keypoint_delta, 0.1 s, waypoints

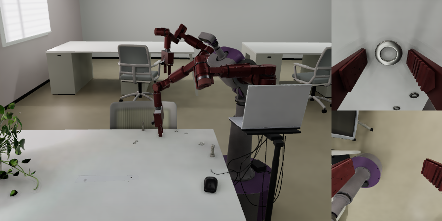R 11 533 2296, -1 100 -4, -30 3 95, 92. L -31 803 1792, 8 100 -1, 6 1 100, 53. Camera 816, 0 34 94, 100 0 0

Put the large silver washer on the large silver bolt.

R500500500500500500500500500 L500500501498500472502501528
